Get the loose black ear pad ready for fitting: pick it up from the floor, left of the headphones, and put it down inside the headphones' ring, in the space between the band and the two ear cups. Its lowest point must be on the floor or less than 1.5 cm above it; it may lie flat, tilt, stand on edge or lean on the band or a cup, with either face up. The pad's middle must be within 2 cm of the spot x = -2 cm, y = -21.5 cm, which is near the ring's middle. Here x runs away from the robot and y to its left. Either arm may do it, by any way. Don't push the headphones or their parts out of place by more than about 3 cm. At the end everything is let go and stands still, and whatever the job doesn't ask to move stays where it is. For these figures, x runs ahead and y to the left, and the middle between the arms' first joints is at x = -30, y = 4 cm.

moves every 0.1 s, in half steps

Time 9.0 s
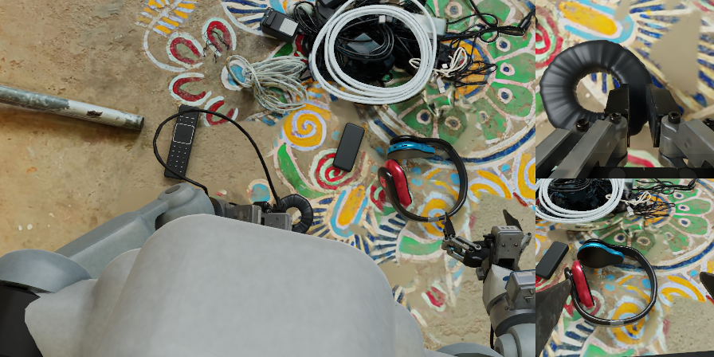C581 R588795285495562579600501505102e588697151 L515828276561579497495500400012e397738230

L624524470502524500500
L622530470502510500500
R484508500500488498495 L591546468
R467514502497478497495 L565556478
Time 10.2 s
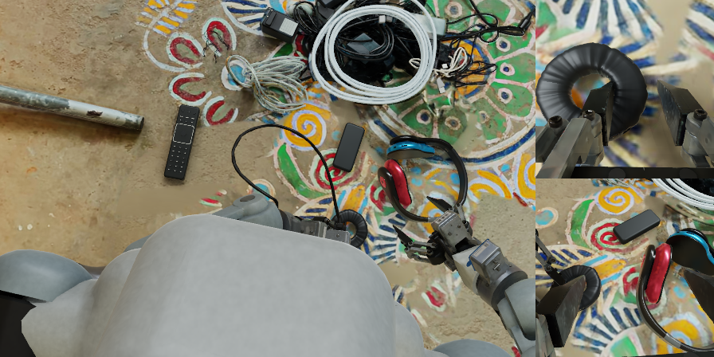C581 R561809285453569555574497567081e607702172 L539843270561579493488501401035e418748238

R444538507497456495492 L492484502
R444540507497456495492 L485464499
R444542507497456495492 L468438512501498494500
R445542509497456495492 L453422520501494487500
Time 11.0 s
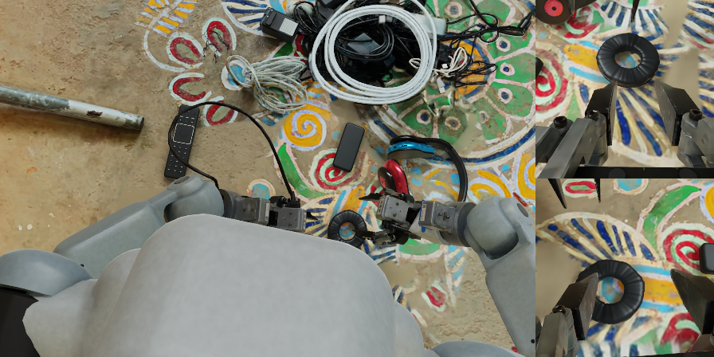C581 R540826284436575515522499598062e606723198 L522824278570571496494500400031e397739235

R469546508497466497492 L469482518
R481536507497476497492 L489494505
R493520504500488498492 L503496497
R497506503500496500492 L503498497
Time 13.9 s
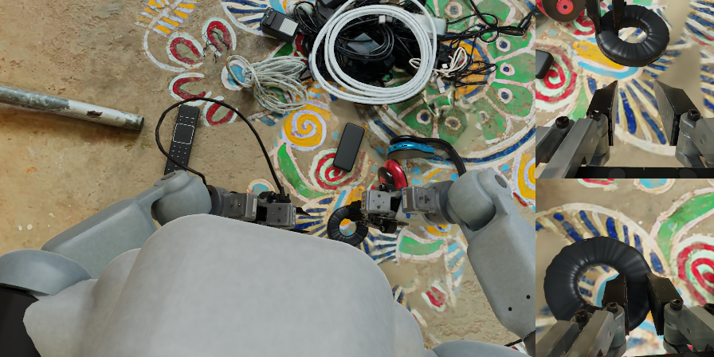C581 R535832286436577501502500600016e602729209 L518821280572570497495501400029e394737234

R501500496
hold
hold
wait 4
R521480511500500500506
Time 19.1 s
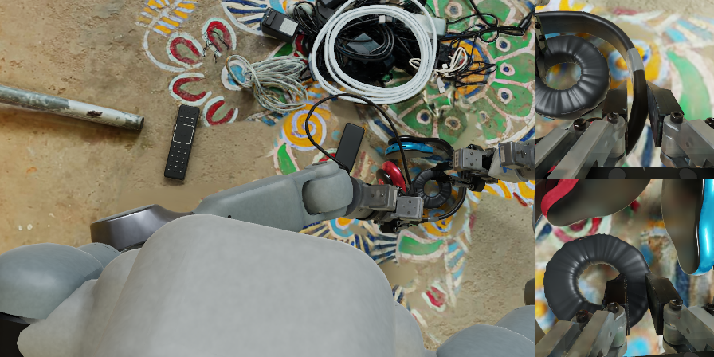C581 R580843307436577501503500600015e598729244 L577839284571570492489500401014e446749261

L499494496494500501500
L497488495488500503500
L494486493488500503500e492494527
L493488496493500504500e488494528
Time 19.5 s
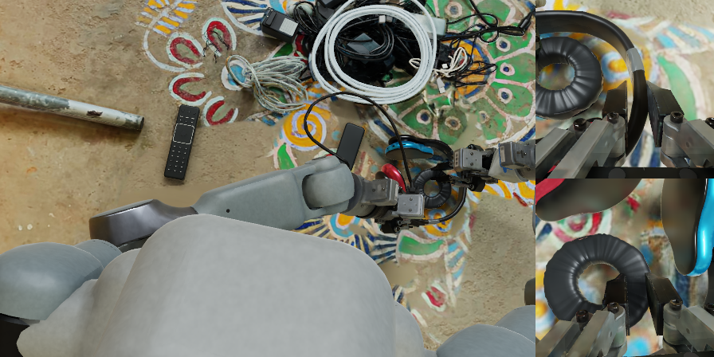C581 R580843307436577501503500600015e598729244 L576837283570570488490493401014e446748262

L490494494497502505500
L497496495
hold
hold
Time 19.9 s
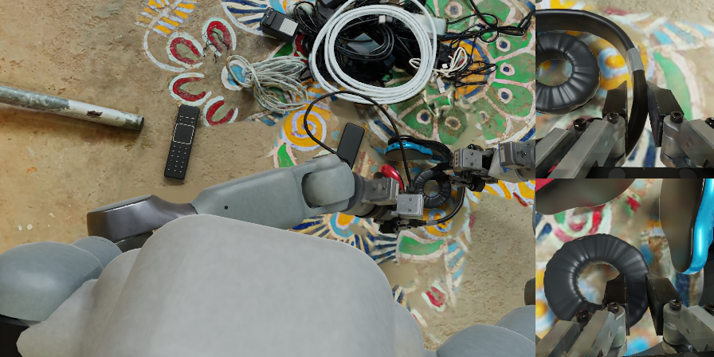C581 R580843307436577501503500600015e599729243 L575836282569571487489492401014e445748264

hold
R489500488 L497498497
R480500476 L494498493
R474502461 L494500491
R475502463 L496500491
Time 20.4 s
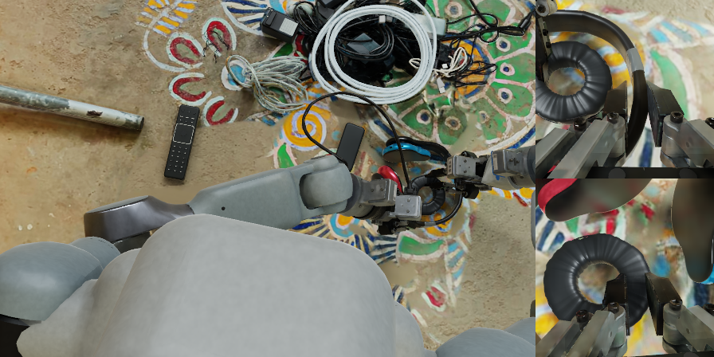C581 R576844303436577501502500600015e600729237 L575836281569571486489492401014e444748264

R482500476 L497500495e492496516
R485500481 Le493494522
R487500482 L498504500
R488500478 L498502500
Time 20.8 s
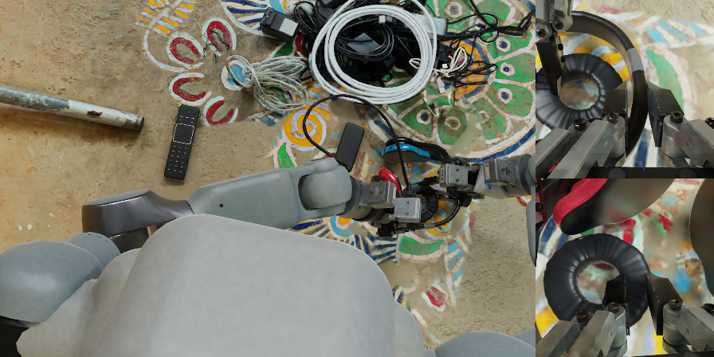C581 R573844299436577501502500600015e602729232 L574836280569571486489491401014e443747266

R489500482
R493500487
R493500487 Le496494517
R495500487 Le497494521
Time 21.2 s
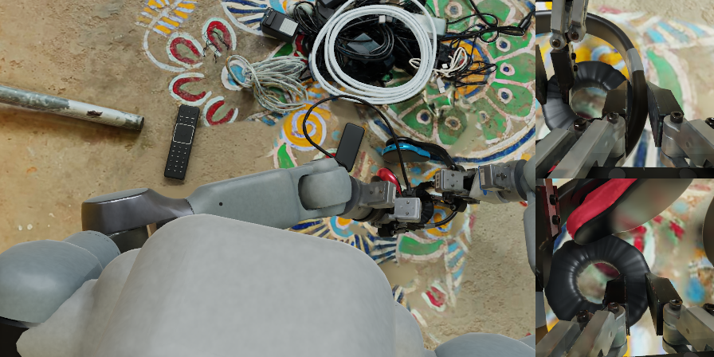C581 R571844297436577501502500600015e602729229 L574836280569571486490491401014e442747267

R494500485
R498500490
R501500494
R503500497e510492498
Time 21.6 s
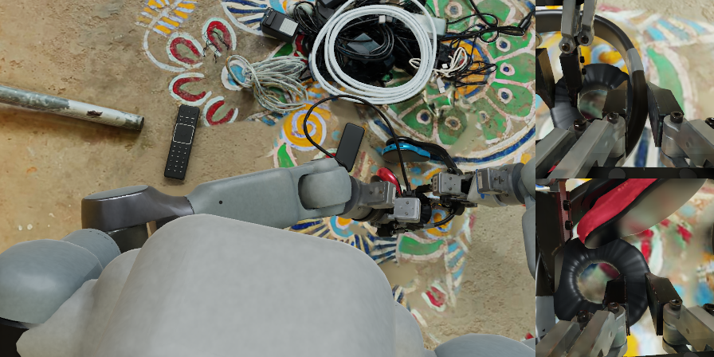C581 R570844295436577501502500600015e603729227 L574836280569571486489491401014e442747268

R503500497e508492498
R505500497
R504498501
hold
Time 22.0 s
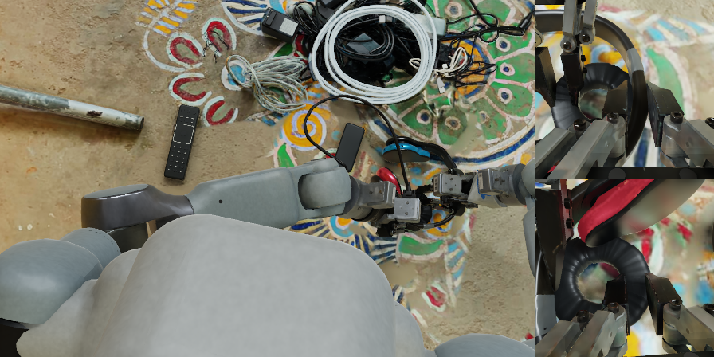C581 R570844295436577501502500600015e603728227 L574836280569571486489491401014e442747268

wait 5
R497500497 L500502502
R494502493
R494502493 L500506500503500497500
R496504493 L500508500507500496500
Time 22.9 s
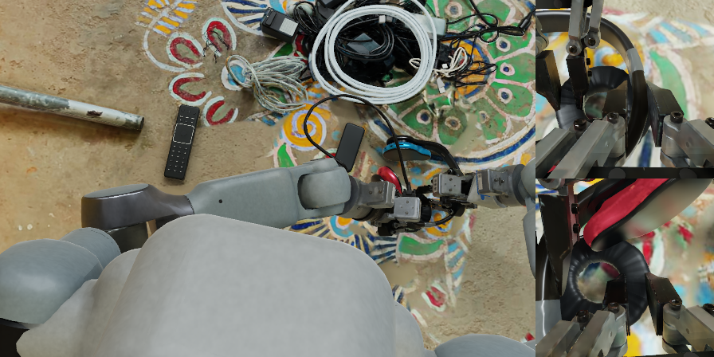C581 R570844295436577501502500600015e604728227 L575836281570570488489494401014e442747269

R499502496 L497508497506500499514
R499502496 L499506494502500500508e498498507
R499502496 L499504496500502500506e500496508
R499502496
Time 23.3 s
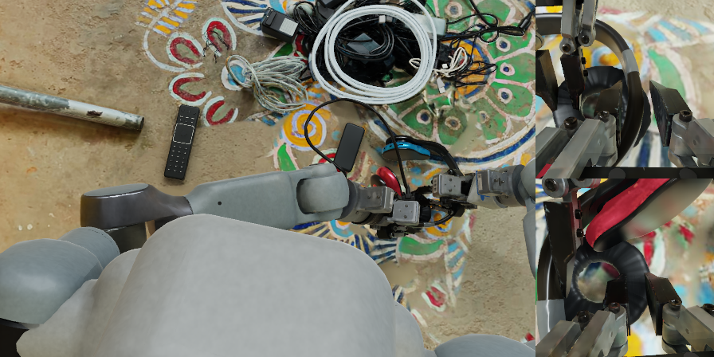C581 R570844295436577501503500600014e604728227 L574837280570570488489495401022e441747269

hold
hold
R500502498500502500522 L496484499
R500500500500502500522 L491464498
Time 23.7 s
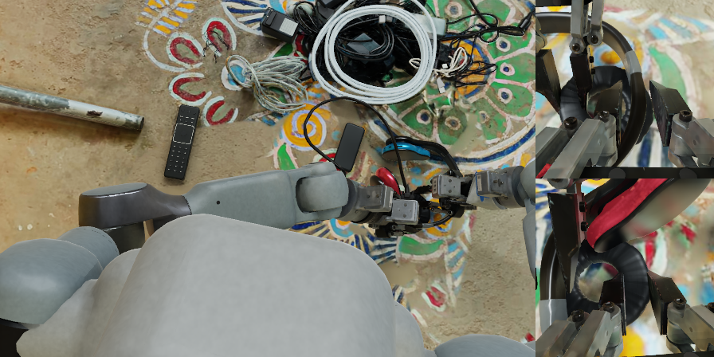C581 R570844294436577502503500600025e604728226 L573836281570571489489495401022e440746269

R500500500500500502517 L481442496
R500500502502500501505 L474432494
R502500501 L480448493
R503486503 L470456495500500498523
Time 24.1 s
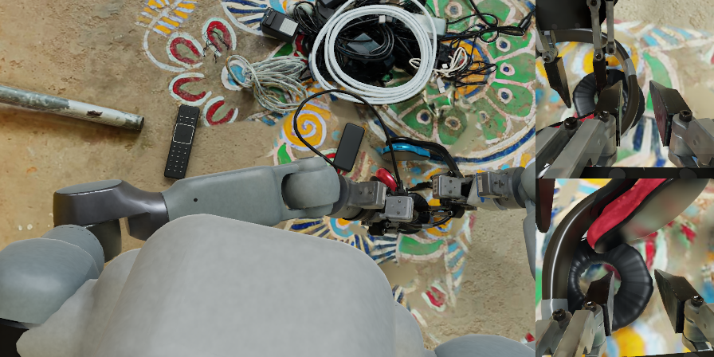C581 R570844294436576502503500600035e604728226 L568825281570571489489496401025e431745270

R508476500 L449460494500500500523e437486511
R514468499 L436460497500500500517e427480512
R508480498 L466472496500502498505
R503464497 L465478498500500498527
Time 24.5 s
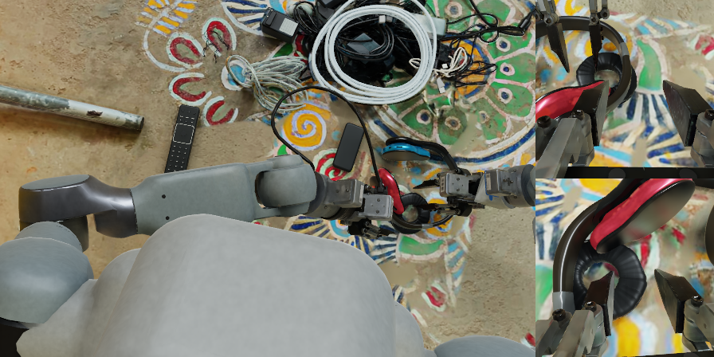C581 R572838295436577502503500600035e607725223 L558820281570571489489496401048e419743271

R501442496 L444480499500500500526
R508428498 L430484501500500500519
R502454500 L462486497500500498506
R501462498500498500520 L472490496498500499507
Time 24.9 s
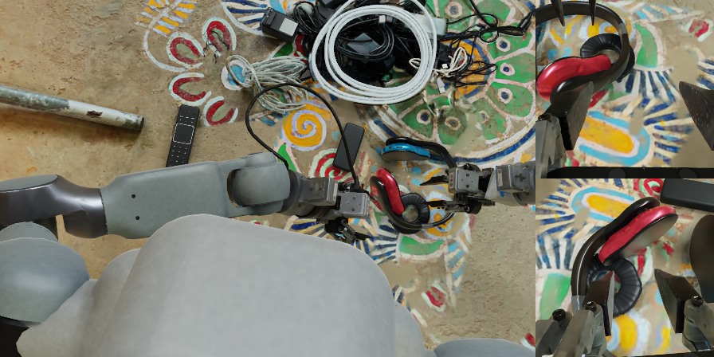C581 R573828295436577503503499600035e612720219 L548818282570571490489496401069e410740271

R503462495498498500520 L472492496498500499506
R508458500500500500514 L465498500
R504466501 L473496498
R503474497 L481494496
